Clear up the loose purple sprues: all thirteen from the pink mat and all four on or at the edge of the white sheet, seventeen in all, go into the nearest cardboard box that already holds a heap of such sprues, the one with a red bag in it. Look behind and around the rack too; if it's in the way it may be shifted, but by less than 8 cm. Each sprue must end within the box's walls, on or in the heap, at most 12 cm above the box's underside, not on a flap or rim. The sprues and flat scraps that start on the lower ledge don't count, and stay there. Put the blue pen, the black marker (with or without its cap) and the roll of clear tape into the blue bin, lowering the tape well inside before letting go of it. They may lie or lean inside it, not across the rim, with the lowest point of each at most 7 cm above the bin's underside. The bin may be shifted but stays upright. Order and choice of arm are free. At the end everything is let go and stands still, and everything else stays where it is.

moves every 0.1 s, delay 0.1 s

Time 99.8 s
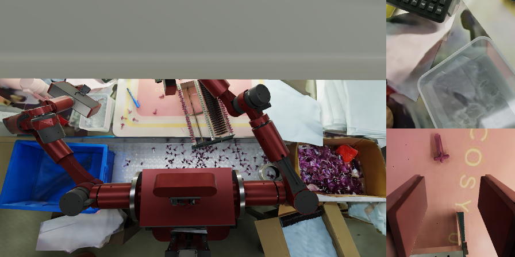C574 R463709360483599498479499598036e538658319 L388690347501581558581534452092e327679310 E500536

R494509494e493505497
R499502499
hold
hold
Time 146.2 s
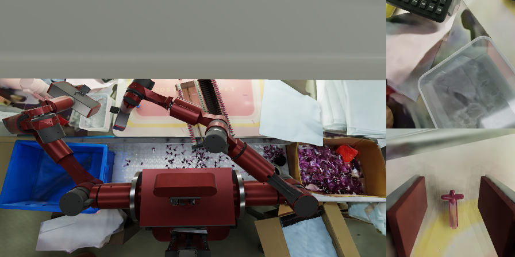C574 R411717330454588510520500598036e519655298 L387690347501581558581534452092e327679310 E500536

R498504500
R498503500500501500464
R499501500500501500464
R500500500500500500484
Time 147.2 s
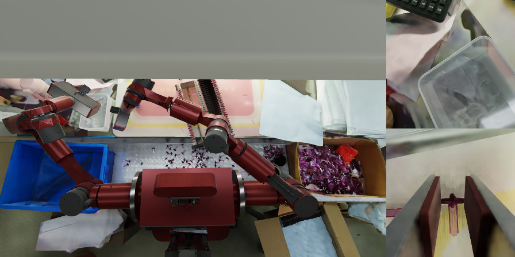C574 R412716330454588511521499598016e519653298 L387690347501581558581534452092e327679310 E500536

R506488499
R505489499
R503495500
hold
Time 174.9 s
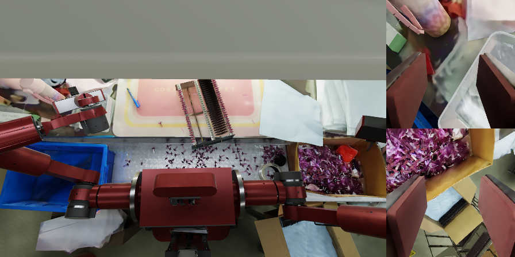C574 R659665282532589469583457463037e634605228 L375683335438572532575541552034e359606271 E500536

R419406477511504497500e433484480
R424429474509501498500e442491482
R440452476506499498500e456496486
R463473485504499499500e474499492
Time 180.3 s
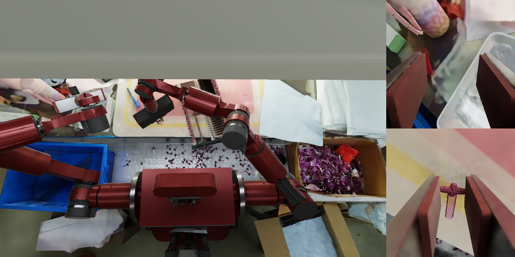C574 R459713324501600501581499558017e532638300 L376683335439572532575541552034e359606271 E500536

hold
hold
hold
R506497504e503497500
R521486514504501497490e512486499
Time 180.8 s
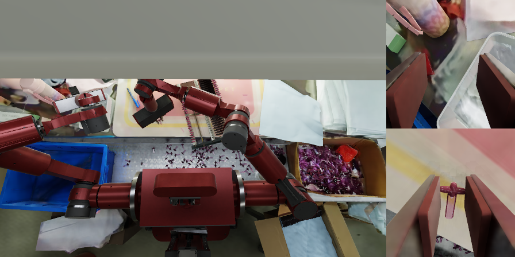C574 R459712324501600501581499558017e533636299 L376683335439572532575541552034e359606271 E500536

R543471527508503494490e524473495
R565457534511505493490e538459489
R586442536513507492490e552448481
R604430529513509490490e561444469
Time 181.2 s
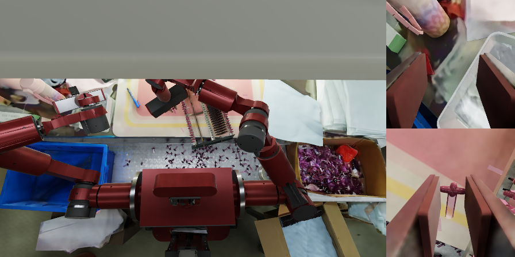C574 R480698336510599513583484553017e545623295 L376683335439572532575541552034e359606271 E500536

R621422516513512490490e571443454
R630423497511513492490e580447440
R637428476509514494490e587457426
R635439456507514498490e590471416
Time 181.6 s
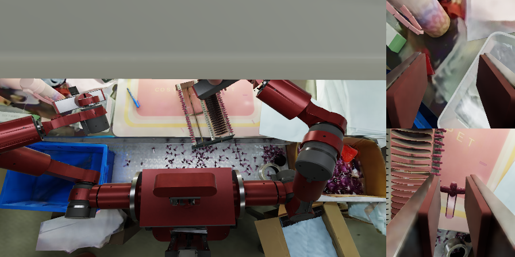C574 R541662339529592528588463531017e581601270 L376683335439572532575541552034e359606271 E500536

R627459440504513501490e590488411
R617480429502511503490e587505410
R600499426500508505490e582521415
R583515428498505507490e575533425
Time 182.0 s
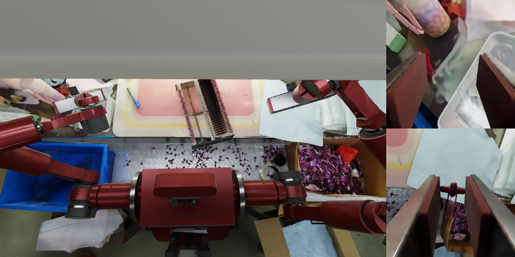C574 R587652315531591526592464517017e614598240 L376683335439572532575541552034e359606271 E500536

R565527436498503507490e565541437
R548532446498500507490e555543451
R534531458497498506490e543540463
R521525472498498505490e530531477
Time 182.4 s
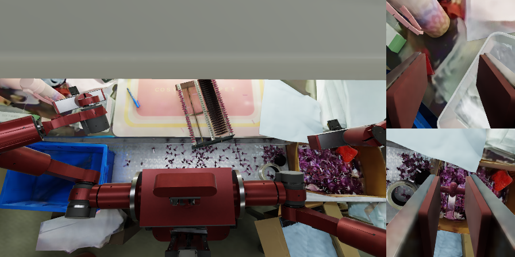C574 R614663289523595521595473515017e640613215 L376683335439572532575541552034e359606271 E500536

R511515484499499503490e517519487
R504506494e506507495
hold
hold
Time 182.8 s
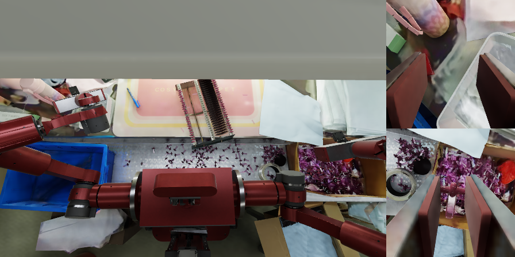C574 R619669283520596519596477517017e649621210 L376683335439572532575541552034e359606272 E500536

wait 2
R511514503497499500490e508504505
R536553508488495499490e527513520
R556599504478490499490e547526535
R556630483471484501490e555540541
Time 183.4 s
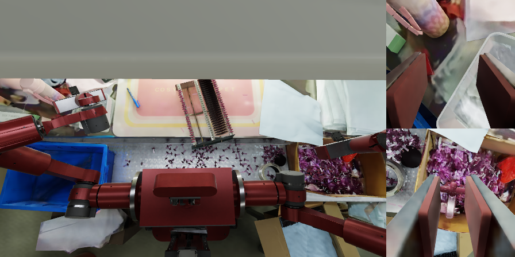C574 R633692285521598503594479528017e658627217 L376683335439572532575541552034e359606272 E500536

R541635458469479504490e553548536
R520611446474479507490e541546526
R505568458483486506490e524531515
R499526482493495503490e509513507
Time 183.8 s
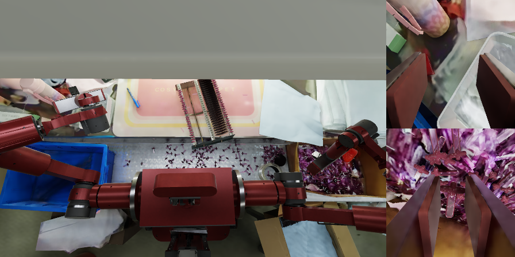C574 R645735269519595474583499556017e674641228 L376683335439572532575541552034e359606271 E500536

R499505497
hold
hold
hold
R500499500500500500520
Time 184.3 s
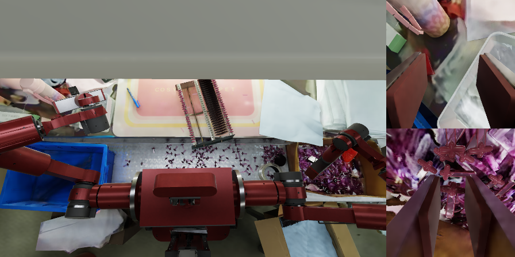C574 R645739266518594471581502558017e676644230 L376683335439572532575541552034e359606271 E500536

R500498500500500500520
R500499500500500500508
hold
hold
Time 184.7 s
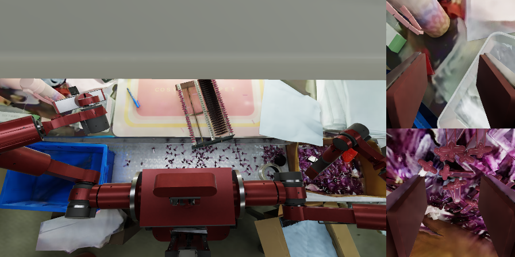C574 R645739267518594471581502558037e676643230 L376683335439572532575541552034e359606271 E500536

hold
hold
R511481512504504493500e493490498
R528436535513513480500e477467495
R531400543520519472500e464453491
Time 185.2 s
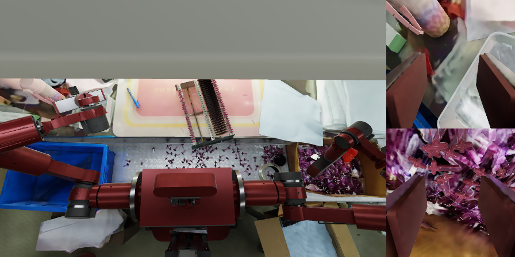C574 R650726274529593477585486550037e672638229 L376683335439572532575541552034e359606271 E500536

R517415528517516478500e468463492
R505463510507506491500e485484496
R501493502
hold
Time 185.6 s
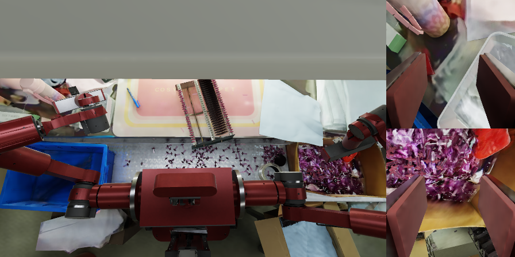C574 R654704282544589487586462534037e663628227 L376683335439572532575541552034e359606271 E500536

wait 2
L502501502e502500502
L506502507500498497500e504501507
L512504513500495494500e507502513
L518506519500493492500e511503519
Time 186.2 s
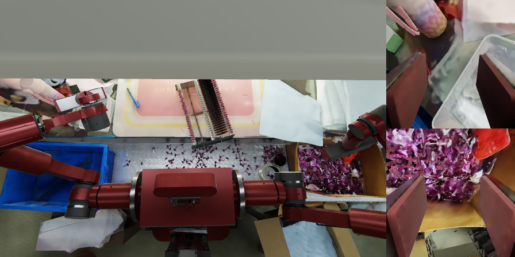C574 R654704282544589487586462534037e663628227 L378683338441574531575537555034e361607275 E500536

L523508525500491490500e514505524
L528510531501489488500e517508529
L532512535501488486500e519510532
L535514539501487485500e520513534
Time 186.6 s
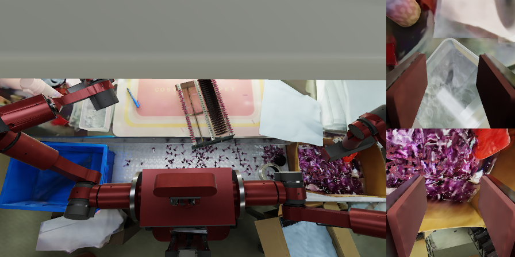C574 R654704282544589487586462534037e663628227 L390687351451584523571523567034e368610286 E500536

L537516542501486484500e522516536
L539519544501486484500e524519537
L540520545501485484500e525523537
L540521546501485484500e525526537
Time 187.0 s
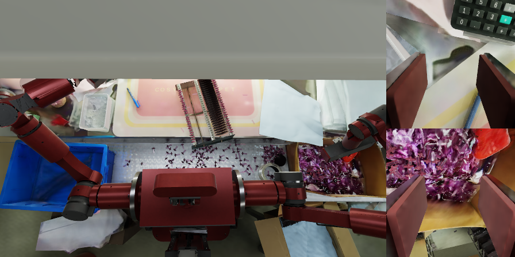C574 R654704282544589487586462534037e663628227 L406693371469593517557504582034e377618301 E500536

L539522546502485484500e525527534
L538522544502485485500e524528531
L535520540501486486500e523529528
L531520537501487487500e521529525
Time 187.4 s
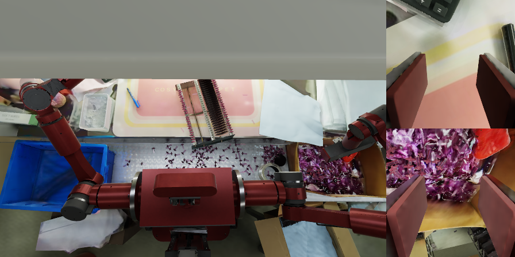C574 R654704282544589487586462534037e663628227 L421702391487598516536490593034e387629315 E500536

L528518531501489488500e518526520
L524515526501490490500e516523516
L518512521501492492500e513519513
L513510516500495494500e509515509
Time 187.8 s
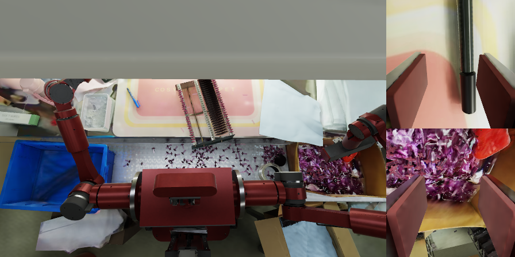C574 R654704282544589487586462534037e663628227 L431707402499599517521484596034e393638322 E500536

L507506509500497497500e506509505
L503503502e502503501
hold
hold
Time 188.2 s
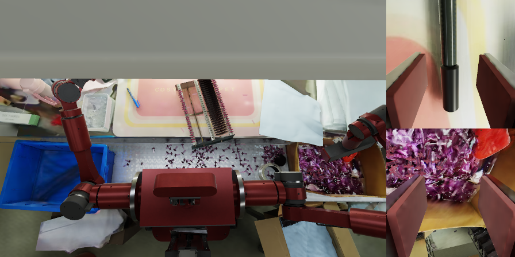C574 R654704282544589487586462534037e663628227 L434709406503598517516482597034e395641325 E500536

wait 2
L498504501500499500500
L497509501
L497510501500498500500
L497510501
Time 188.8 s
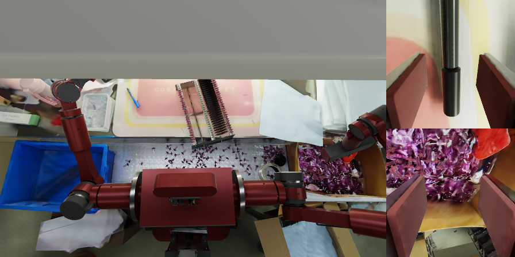C574 R654704282544589487586462534037e663628227 L433712406503598517514482597034e394642325 E500536

L498510501500498500500
L498510501
L499510502500499500500
L500510502
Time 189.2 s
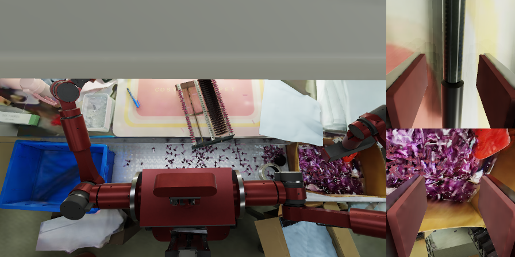C574 R654704282544589487586462534037e663628227 L433716406502598517512482598034e393643325 E500536

L500508501
L500506501
L500504501500500500485
L500502500500500500485
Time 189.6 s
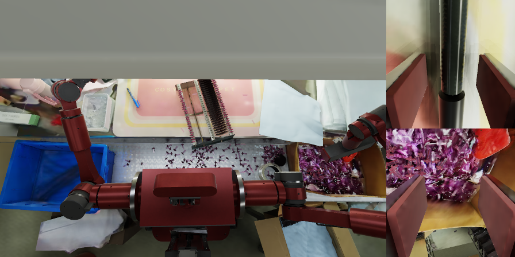C574 R654704282544589487586462534037e663628227 L433719407502598517512482598024e393644326 E500536

L500501500500500500477
L500500500500500500479
L500500500500500500487
L500500500500500500487
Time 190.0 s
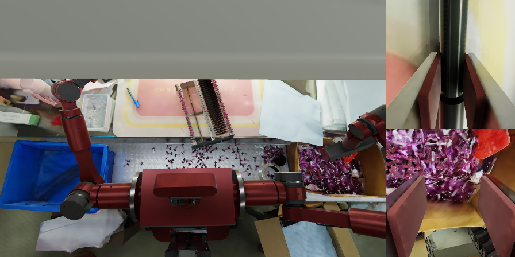C574 R654704282544589487586462534037e663628227 L433719407502598517512483598014e393644326 E500536

L500500500500500500487
L500495498
L499489495
L499493496
L499492496
L499489495
L499492497
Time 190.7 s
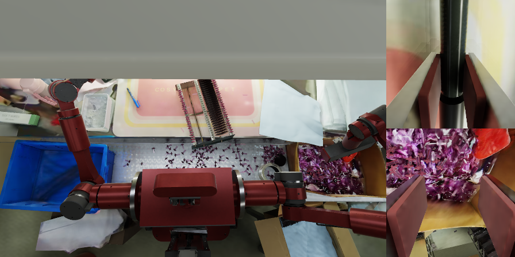C574 R654704282544589487586462534037e663628227 L432716405502598517512482598014e392642325 E500536

L499492497
L499489495
L499492496
L499492496
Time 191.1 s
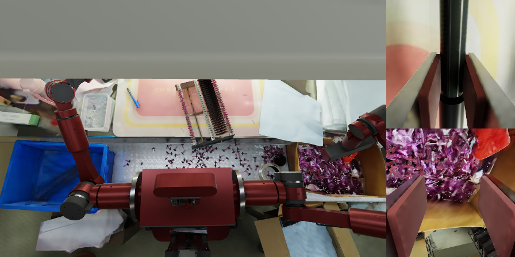C574 R654704282544589487586462534037e663628227 L431712403502598518512482598014e391639323 E500536

L499489495
L499492497
L500498499
hold
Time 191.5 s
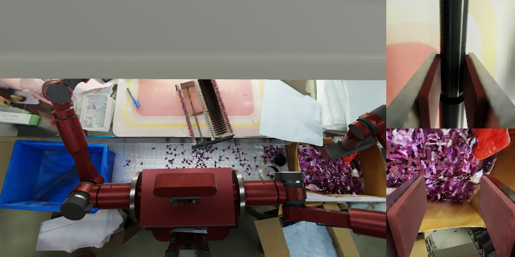C574 R654704282544589487586462534037e663628226 L431709402502598518512482598014e391637322 E500536

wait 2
B495498499
B491497498
B486496497
B483495496
B482495496
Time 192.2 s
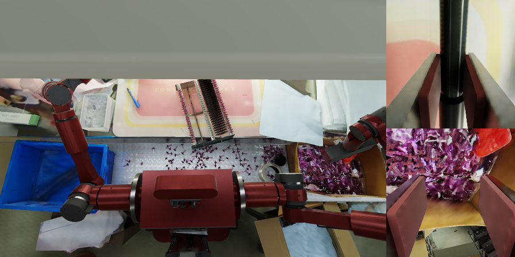C574 R655704280544589487586462534037e664628225 L432709400502598518512482598014e391637320 E500536

B481495495
B481495495
B481495495
B481495495
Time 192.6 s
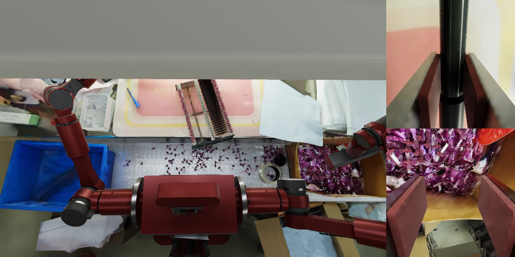C574 R657704274544589487587462533037e665628219 L434709396502598518513482598014e393637316 E500536

B482495495
B482495495
B482495495
B482495495
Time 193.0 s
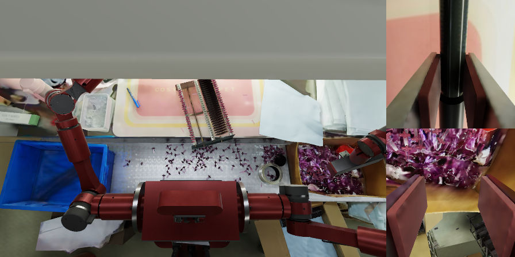C574 R658704267544589486587462532037e666628212 L437709391502598517514482597014e395637312 E500536

B481494495
B481494495
B481494495
B481495495
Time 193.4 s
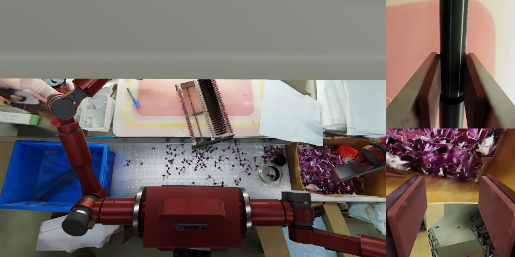C574 R660704260544589486587462531037e667628205 L440709387502598517514482597014e397637308 E500536

B482495495
B482495495
B482495496
B482495496
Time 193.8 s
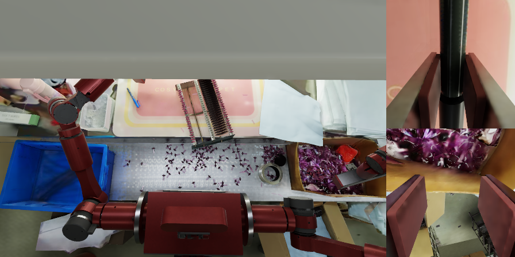C574 R661704255543589485587462531037e668628200 L442709383502598517515482597014e399637305 E500536

B482495495
B482495495
B481494495
B481494495
